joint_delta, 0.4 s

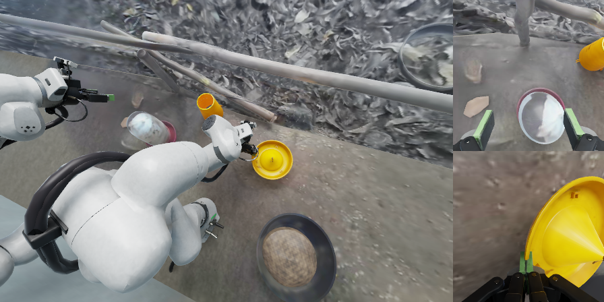R joints -33 0 20 -155 -59 149 41, 378 -355 89, 0 -46 -89, 0 -89 46, 3. L joints 6 -63 7 -161 1 127 10, 347 271 402, 49 -1 -87, 3 -100 2, 90. Camera 229 -436 929, 13 25 -96, 37 -91 -19

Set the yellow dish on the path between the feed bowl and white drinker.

R502483503491528495478497
